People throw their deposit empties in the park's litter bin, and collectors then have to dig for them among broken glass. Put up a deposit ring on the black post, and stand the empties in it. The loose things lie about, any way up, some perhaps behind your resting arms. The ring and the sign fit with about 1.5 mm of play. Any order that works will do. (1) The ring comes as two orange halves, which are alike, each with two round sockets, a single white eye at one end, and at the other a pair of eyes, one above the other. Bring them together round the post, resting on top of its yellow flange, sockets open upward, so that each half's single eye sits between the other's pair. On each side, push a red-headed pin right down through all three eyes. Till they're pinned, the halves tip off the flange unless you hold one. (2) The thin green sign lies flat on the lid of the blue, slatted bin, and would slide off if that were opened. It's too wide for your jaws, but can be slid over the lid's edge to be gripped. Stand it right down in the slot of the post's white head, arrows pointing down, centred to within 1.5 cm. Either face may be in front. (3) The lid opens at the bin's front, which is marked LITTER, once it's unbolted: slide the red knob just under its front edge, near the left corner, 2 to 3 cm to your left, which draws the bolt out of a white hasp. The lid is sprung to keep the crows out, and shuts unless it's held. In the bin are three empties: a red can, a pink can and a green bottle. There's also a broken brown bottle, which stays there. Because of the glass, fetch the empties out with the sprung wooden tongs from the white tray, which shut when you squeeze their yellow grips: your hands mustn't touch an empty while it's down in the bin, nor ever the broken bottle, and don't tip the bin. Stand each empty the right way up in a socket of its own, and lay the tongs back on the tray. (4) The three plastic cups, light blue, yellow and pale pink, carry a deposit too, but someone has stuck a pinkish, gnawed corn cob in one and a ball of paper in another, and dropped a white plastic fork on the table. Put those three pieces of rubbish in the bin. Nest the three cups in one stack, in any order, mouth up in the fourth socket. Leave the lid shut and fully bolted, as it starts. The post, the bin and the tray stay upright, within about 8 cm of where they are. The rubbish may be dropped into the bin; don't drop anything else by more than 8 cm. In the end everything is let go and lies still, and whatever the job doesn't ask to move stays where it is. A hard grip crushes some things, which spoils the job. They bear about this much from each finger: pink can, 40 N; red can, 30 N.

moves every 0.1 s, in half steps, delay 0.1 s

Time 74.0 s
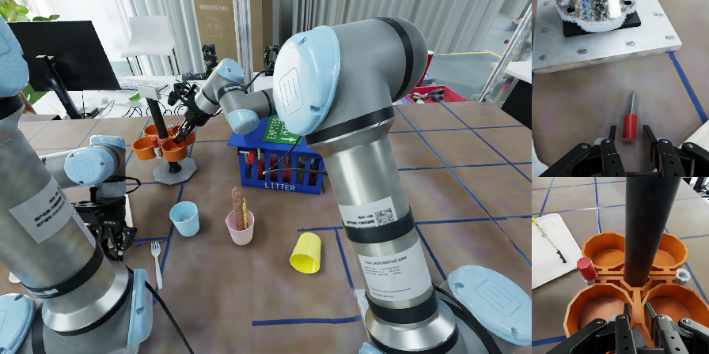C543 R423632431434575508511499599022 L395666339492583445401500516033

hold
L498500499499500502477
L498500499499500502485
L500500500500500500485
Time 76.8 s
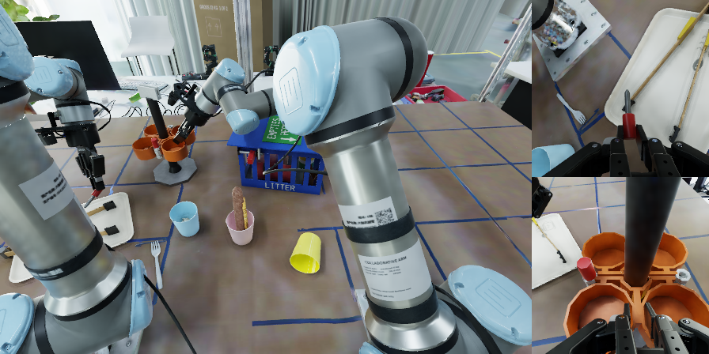C543 R423632431434575508511499599022 L382633379513587452424540551016

L461420615507532458490
L456412629508536454490
L452406638509538450490
L451402645510540449490
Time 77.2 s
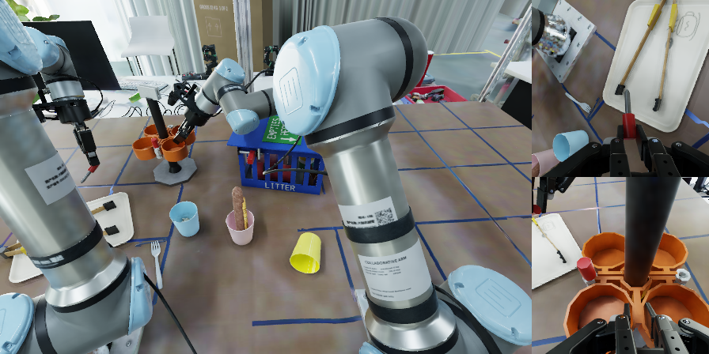C543 R423632431434575508511499599022 L377624394522585452439550562016

L451402645510540449490
L457414627509536455490
L463426608506530460490
L474450575504522472490
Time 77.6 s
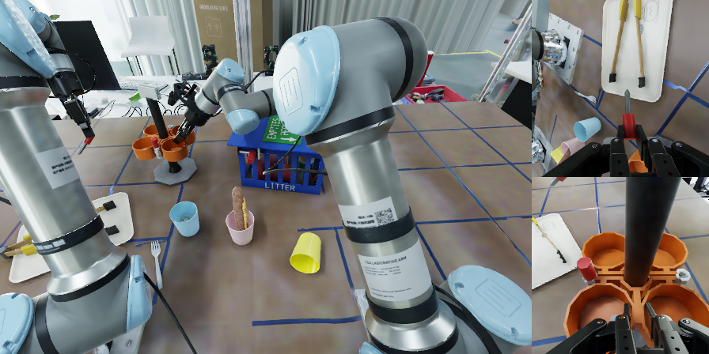C543 R423632431434575508511499599022 L371612411531582451462558572016

L485470547503514483490
L493486526501508489490
L496494511500504496490
L499498506
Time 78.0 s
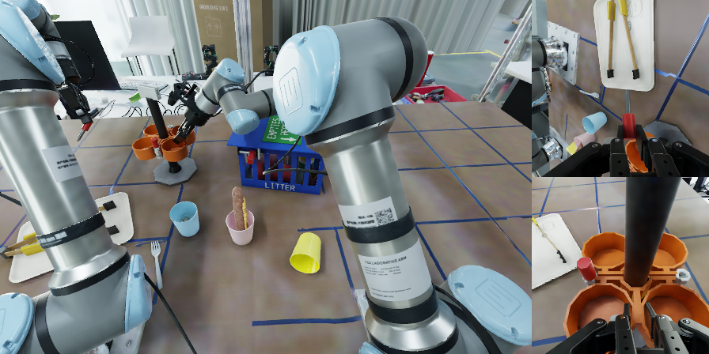C543 R423632431434575508511499599022 L369607418535579450472560575016

hold
hold
L505502503502502497490
L519506511506506490490
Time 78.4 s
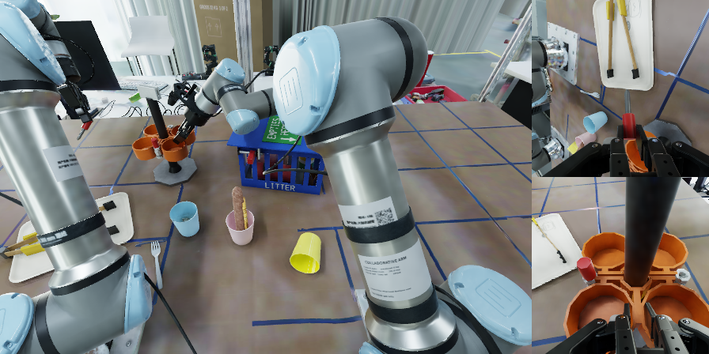C543 R423632431434575508511499599022 L368607419535579450473560575016

L539508524511512481490
L565512539518522469490
L591514555526530457490
L613516568534538448490
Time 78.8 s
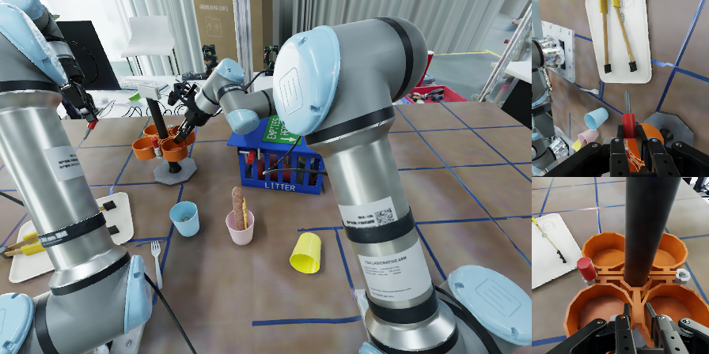C543 R423632431434575508511499599022 L372607421539578451481559579016

L630516579541542438490
L644516587546546434490
L652514589551546433490
L654512589554546432490
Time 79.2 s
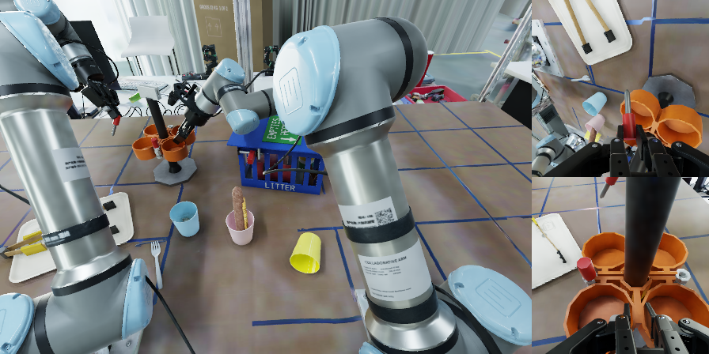C543 R423632431434575508511499599022 L387609430550575456508546588016

L649510586554544436490
L640506578552540440490
L624504569547534448490
L604502556541526456490
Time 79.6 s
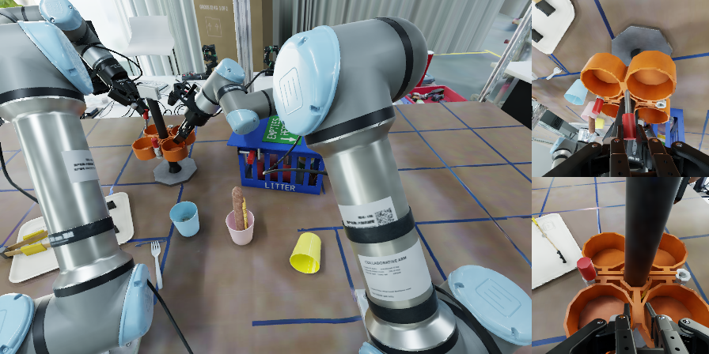C543 R423632431434575508511499599022 L405611441562568461535520592016

L578500541531518469490
L550500526521512479490
L529500514511506488490
L516500509506504494490
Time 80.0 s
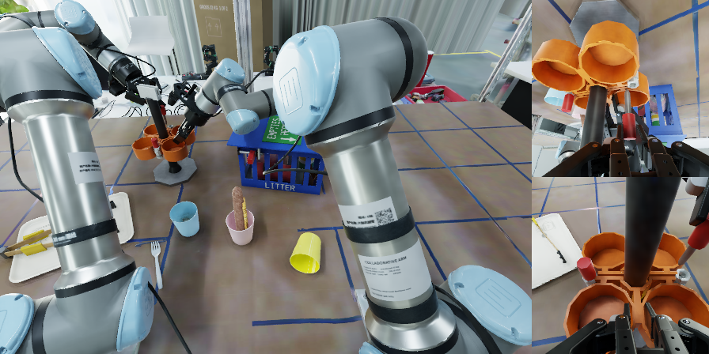C543 R423632431434575508511499599022 L415611446569564465544502590016

L507500504
L504500500
hold
hold
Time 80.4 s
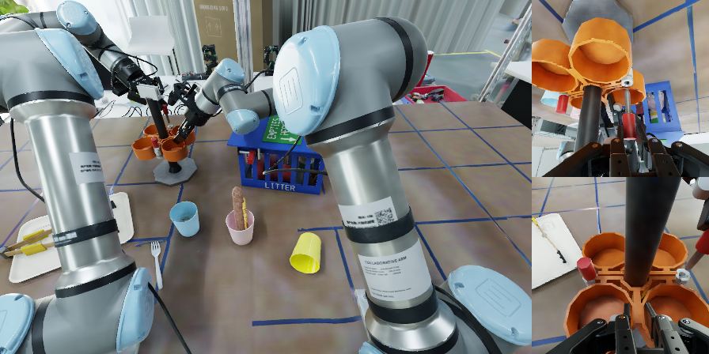C543 R423632431434575508511499599022 L416611447569563465546499589016

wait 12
L497506501
L497510501502502497490
L497516501
L497520501
L497526501
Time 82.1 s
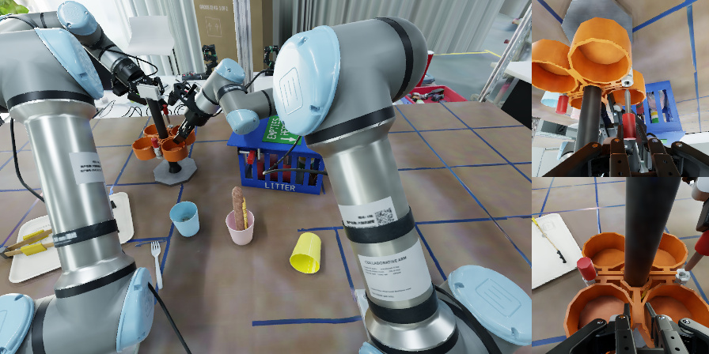C543 R423632431434575508511499599022 L416611447569563465546498589016

L498528499
L500528500
L500530500
L502530501
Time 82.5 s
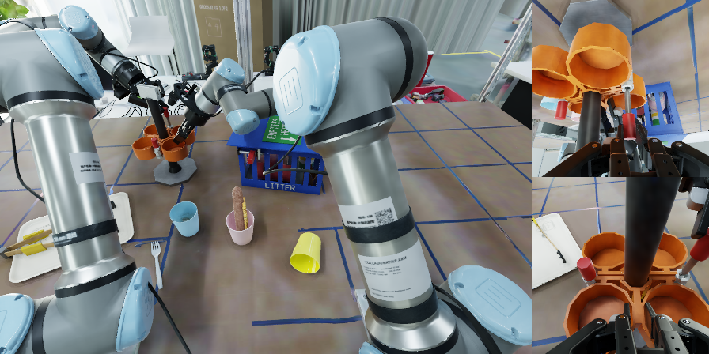C543 R423632431434575508511499599022 L416614447570563465546498589016

L500530500
L500526500
L500526500
L500524500
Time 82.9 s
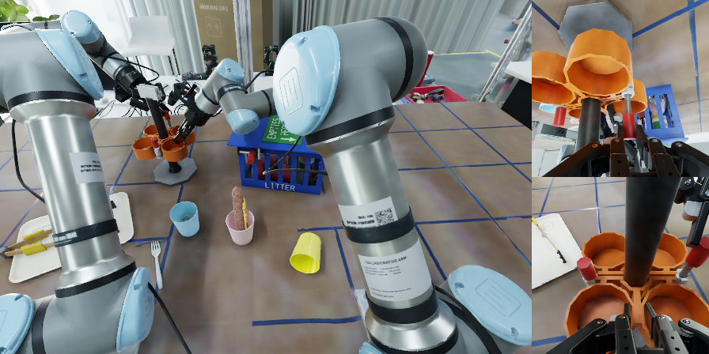C543 R423632431434575508511499599022 L416616447570563465546498589016

L500522500
L500520500
L500520500
L500520500
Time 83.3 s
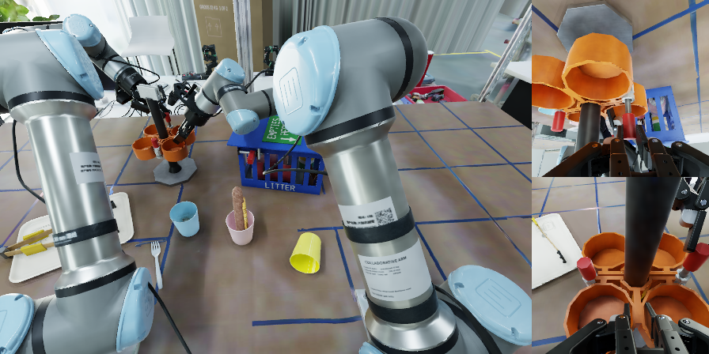C543 R423632431434575508511499599022 L416618447570563465546497589016

L500518500
L500516500
L500516500
L500516500
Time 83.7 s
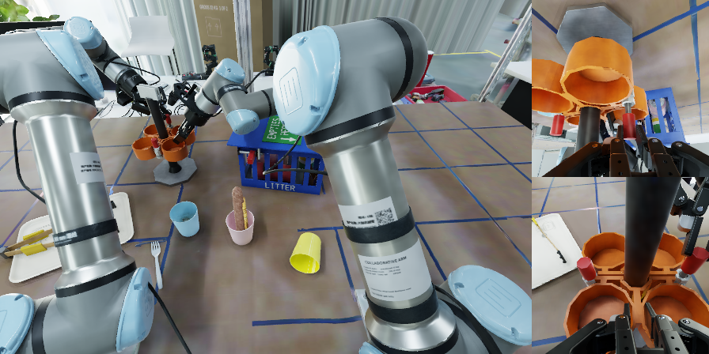C543 R423632431434575508511499599022 L416620447570563465546497589016

L500514500
L500514500
L500514500
L500514500
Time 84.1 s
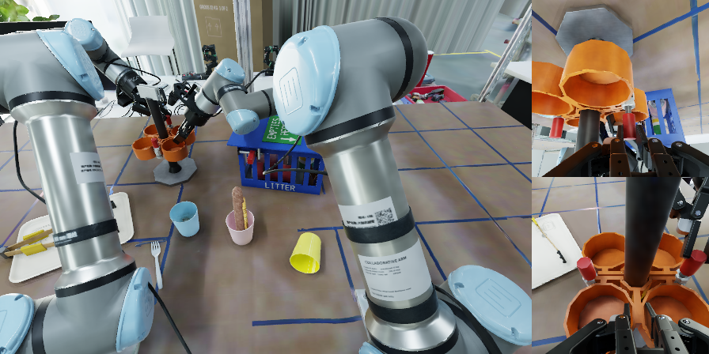C543 R423632431434575508511499599022 L416621447570563465546497589016

L500514500
L500514500
L501514498
L501514498
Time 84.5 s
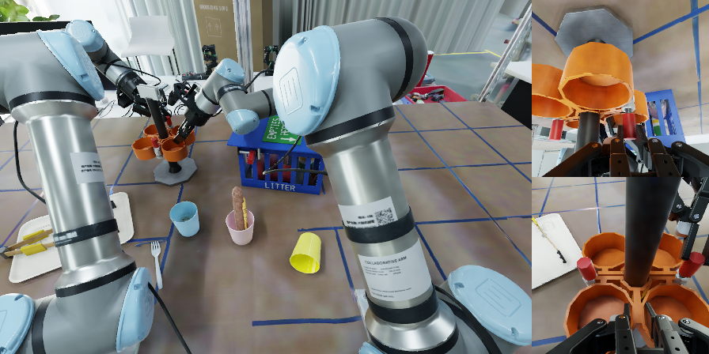C543 R423632431434575508511499599022 L416622447570563465546497589016

L501514498
L500510500
L500508500
L500508500
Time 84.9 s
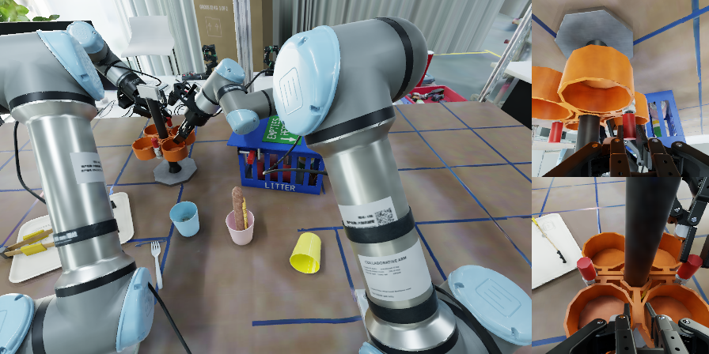C543 R423632431434575508511499599022 L416623447570563465546497589016

L500508500
L500506500
L500504500
hold
hold
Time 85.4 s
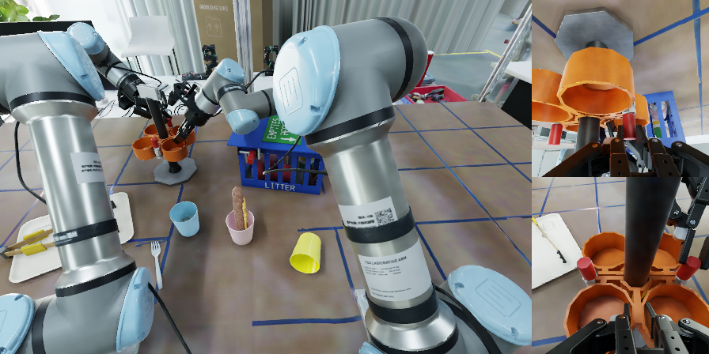C543 R423632431434575508511499599022 L416623447570562465546498589016

hold
hold
hold
L500498500500500500517
L500498500500500500517
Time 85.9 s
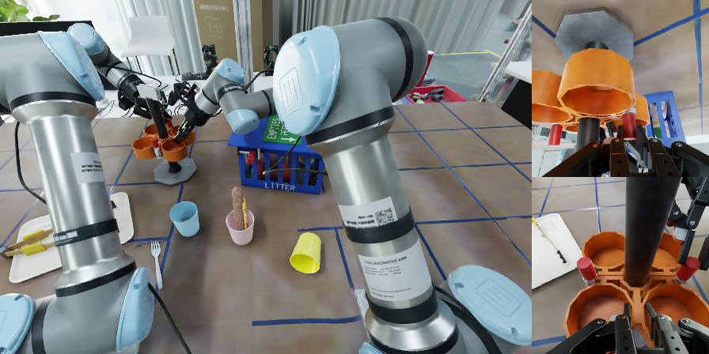C543 R423632431434575508511499599022 L416624447570562465546498589016

L500500500500500500517
L500500500500500500517
L500500500500500500515
hold
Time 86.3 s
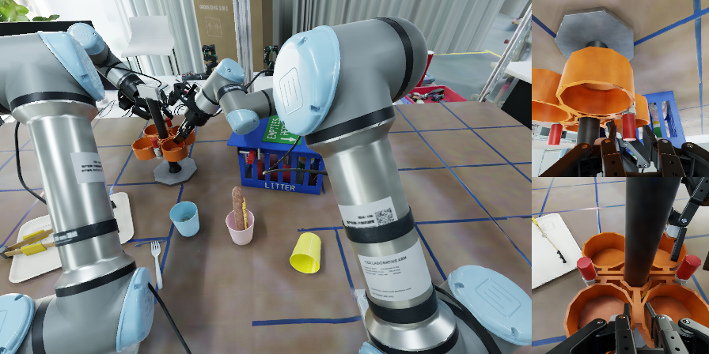C543 R423632431434575508511499599022 L416623447570562465546498589032

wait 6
L488478505
L478458511
L463442505491490492500
L454432497480480487500
L449434485470470481500
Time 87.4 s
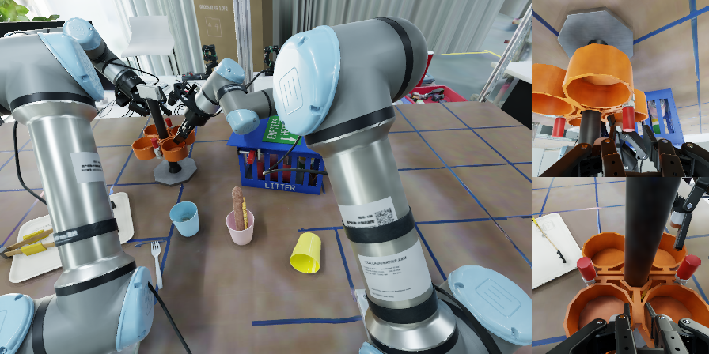C543 R423632431434575508511499599022 L414619447571561465545498589032

L448440478463462477500
L449446472459458475500
L450452470457454474500
L451454468456454473500
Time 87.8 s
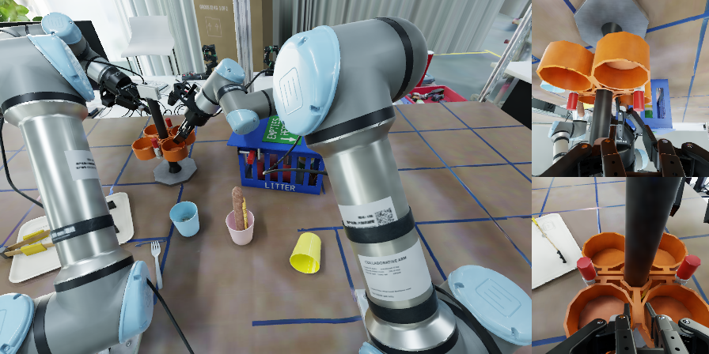C543 R423632431434575508511499599022 L408613446579552467535506594032

L452452466456454473500
L452450466456454473500
L452452466456454473500
L452452466456454473500
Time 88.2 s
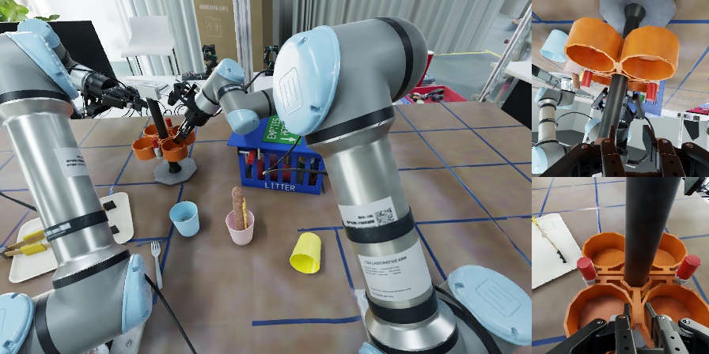C543 R423632431434575508511499599022 L402607441591535477516523596032

L452452466456454473500
L452454466456454473500
L451454465456454473500
L450454467456454473495
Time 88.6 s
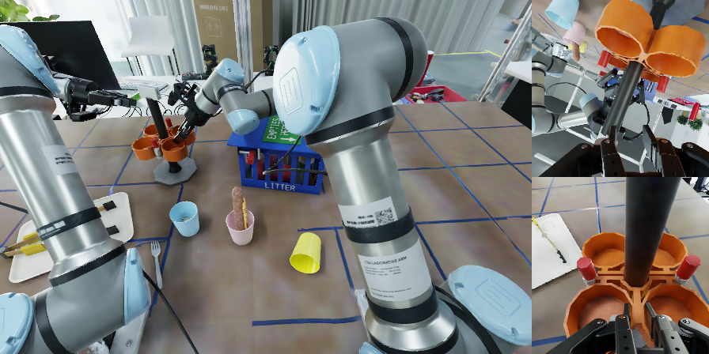C543 R423632431434575508511499599022 L396602437597521490501540592032

L450454467456454473495
L450454467456452473494
L450454467456452473490
L450454467456454473500
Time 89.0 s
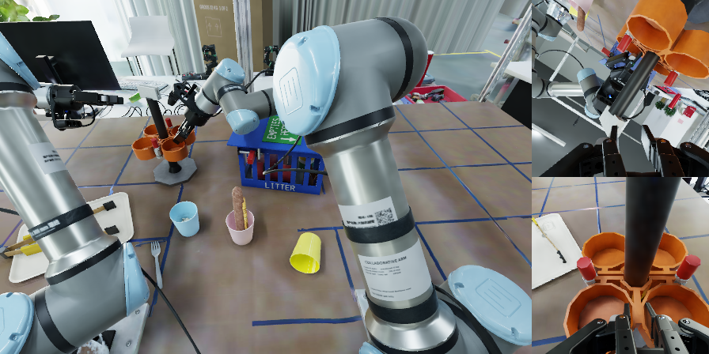C543 R423632431434575508511499599022 L390596433599509506490557582028

L450454467456454473500
L452456466457454474500
L452456466457454474500
L457462471463460477500
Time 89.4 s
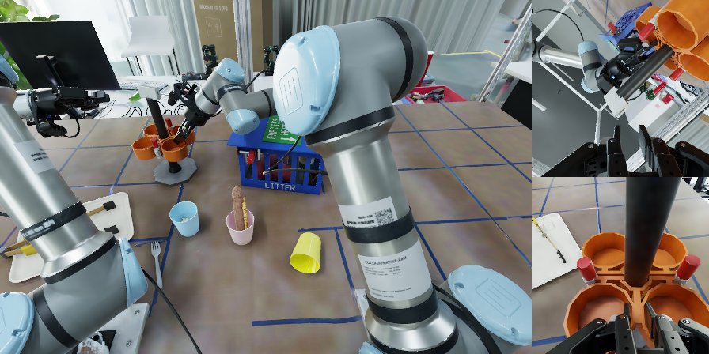C543 R423632431434575508511499599022 L384591430597501525482572567022

L464468475468466480500
L476476482478476486500
L485484489486486492500
L492490493491492495500
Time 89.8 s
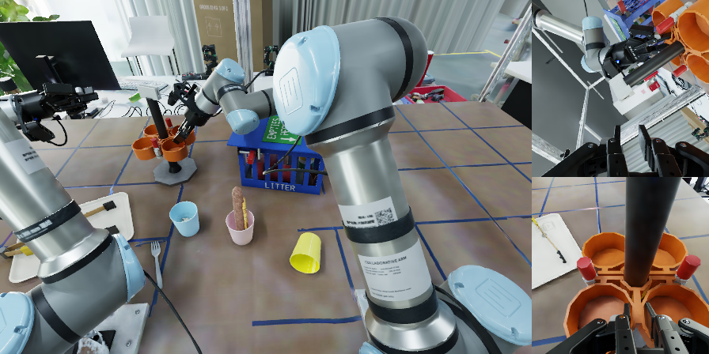C543 R423632431434575508511499599022 L379587427592497539480582554022

L497494496
L499496497
hold
hold
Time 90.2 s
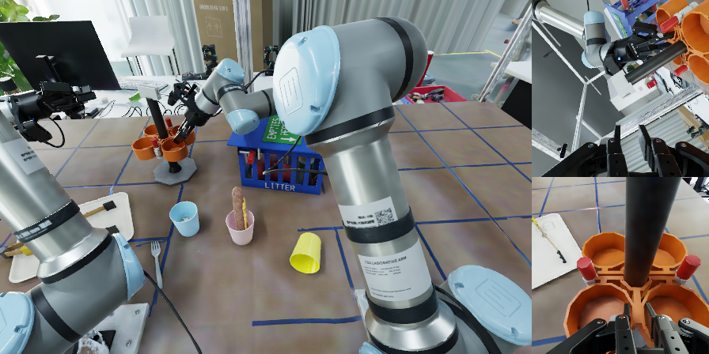C543 R423632431434575508511499599022 L378587426591497541480584551022

hold
hold
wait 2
R500500500500500500514
R500500500500500500512
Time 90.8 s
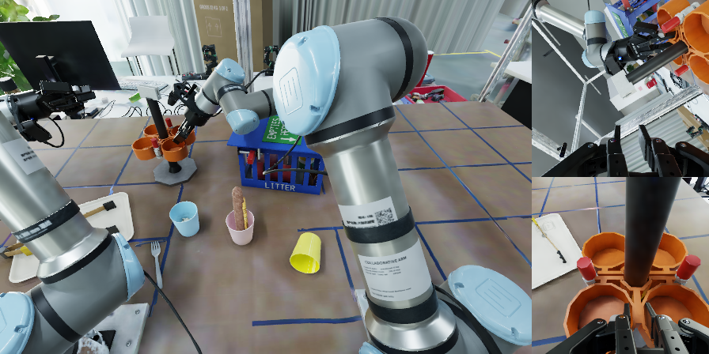C543 R423632431434575508511499599022 L378586426591497542480584550022

R500500500500500500512
R500500500500500500512
R500500500500500500509
hold
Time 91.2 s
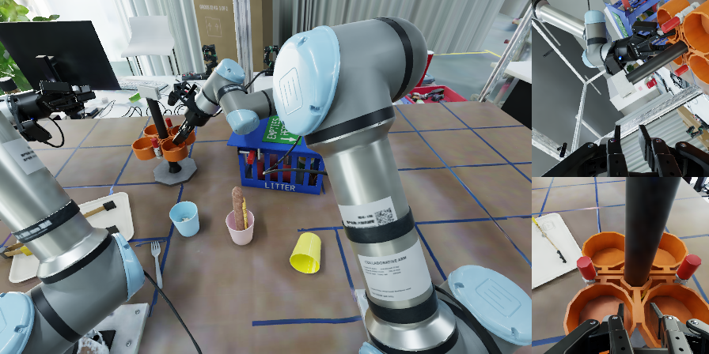C543 R423632431434575508511499599034 L378586426591497542480584551022

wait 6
R510478499
R522456498
R537432479495512497500
R550414464491524492500
R555414446484538488500
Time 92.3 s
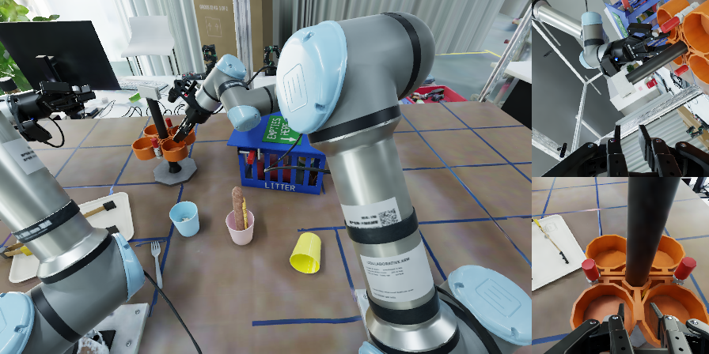C543 R425628430434575508512500599034 L378586426591497542480584551022

R556418433481548485500
R552424419478556483500
R552430415476558482500
R552432412476560482500
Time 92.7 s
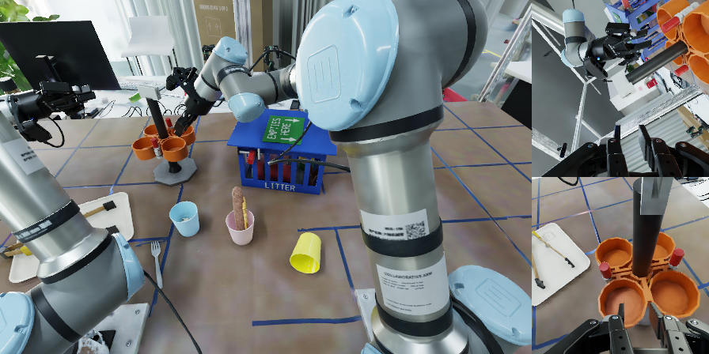C543 R431619422441580514530506595034 L378586426591497542480584551022

R552434412476562482500
R550434411476562482500
R550434411477562480500
R549436413477560480500
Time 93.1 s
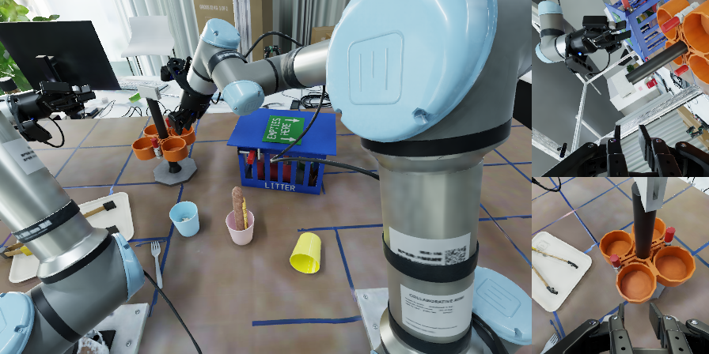C543 R437611412452586519554512583034 L378586426591497542480584551022

R549436413477560480500
R543444423479552484500
R537450434483546486500
R525462455489532491500
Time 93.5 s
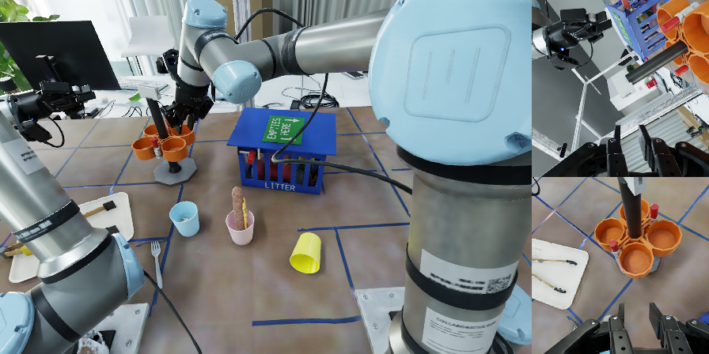C543 R443604402464591520574514566034 L378586426591497542480584551022

R516476472494520494500
R511484485497510498500
R506490494
R502494497
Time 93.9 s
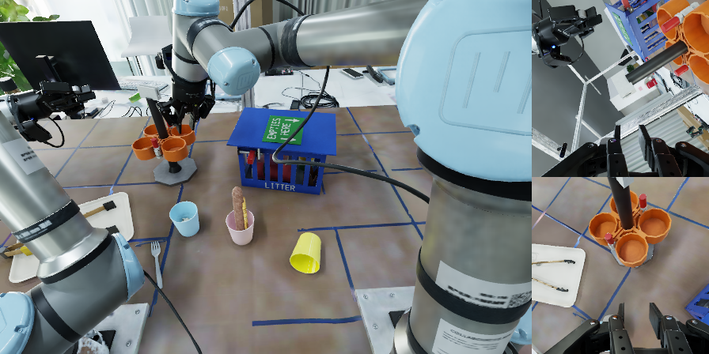C543 R446601397469593520580514558034 L378586426591497542480584551022

R501496498
hold
hold
R508504502501506498500
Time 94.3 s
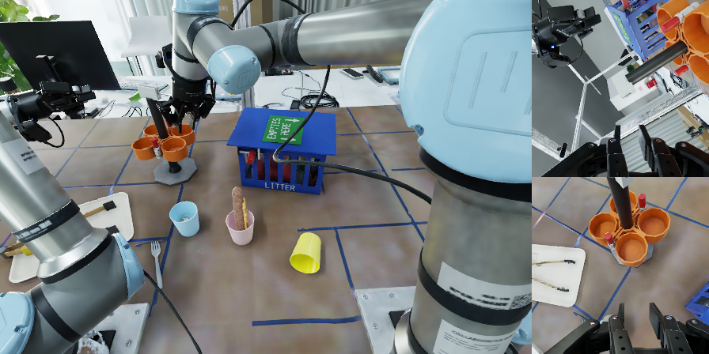C543 R446600397469593520581514557034 L378586426591497542480584551022

R531522506498520495500
R566548509497540489500
R606574511496562486500
R644594512496582482500
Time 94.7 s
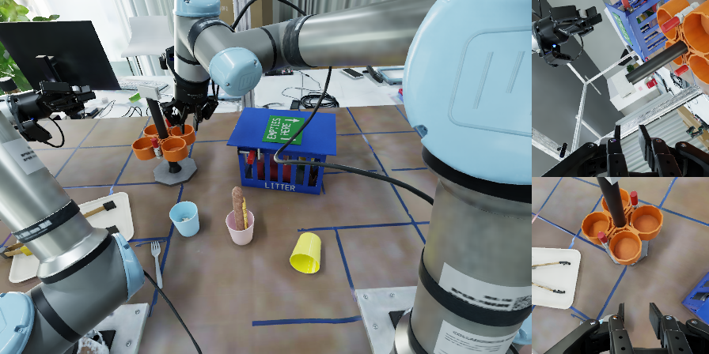C543 R449602397472594522585513551034 L378586426591497542480584551022

R673604510500596479500
R685606505505602480500
R684598500508598482500
R666582494509588484500
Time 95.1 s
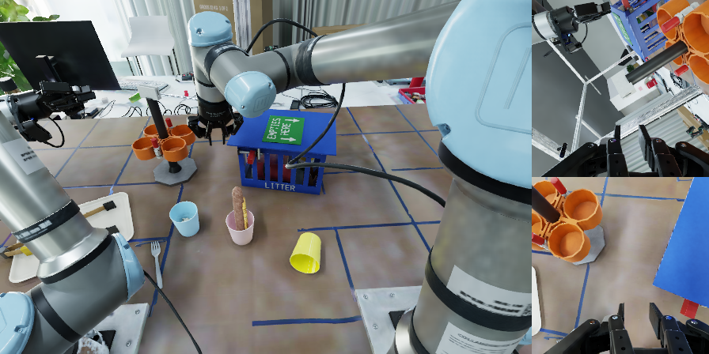C543 R468614398490595528599506516034 L378586426591497542480584551022

R630562493509568489500
R588540494507544492500
R552524497505526496500
R528512499504514497500
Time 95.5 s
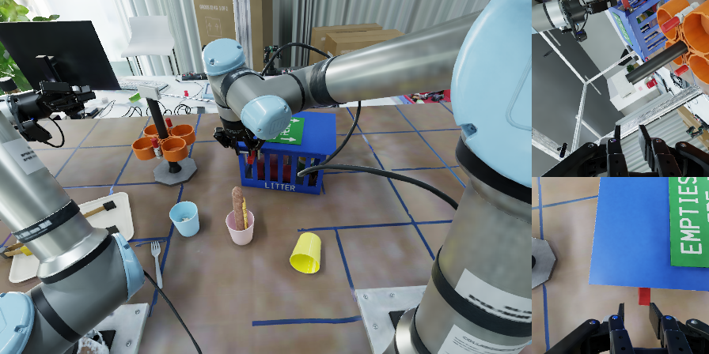C543 R484622398504594533599501486034 L378586426591497542480584551022

R513508501501506498500
R508504502
R504504500
R503502502
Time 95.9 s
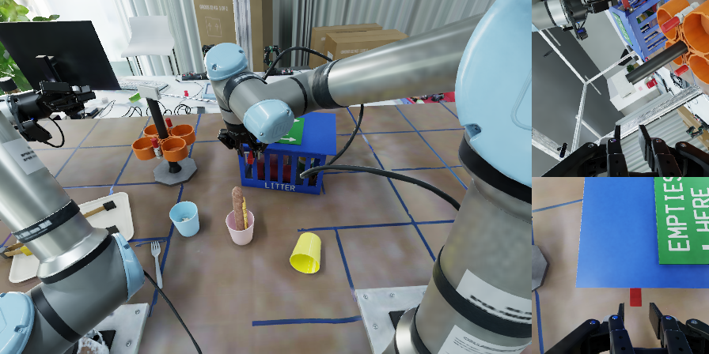C543 R486623397506594533598500482034 L378586426591497542480584551022

hold
hold
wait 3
R499508502500500500492
R501516503502500501492
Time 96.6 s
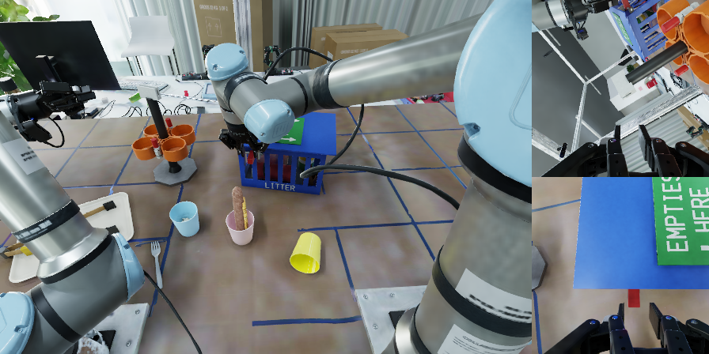C543 R487623398506594533598500482034 L378586426591497542480584551022

R502518505502500501492
R503524506
R502526508
R502524508
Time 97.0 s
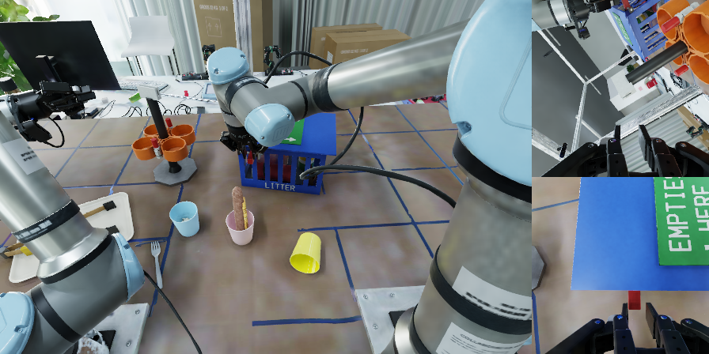C543 R487625398506594534598500482026 L378586426591497542480584551022

R500526509
R498524508
R498522508
R492516507
